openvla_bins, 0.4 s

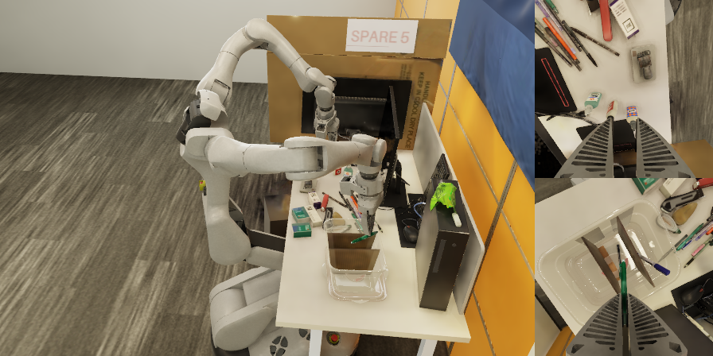R 343 180 1594, 12 80 59, 52 -56 64, 7. L 261 -142 2068, 12 59 80, -94 -19 28, 37. Base. Camera 1245, 0 -83 -56

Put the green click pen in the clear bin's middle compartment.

130 151 159 125 102 138 0 128 128 128 128 128 128 81 128 128 128
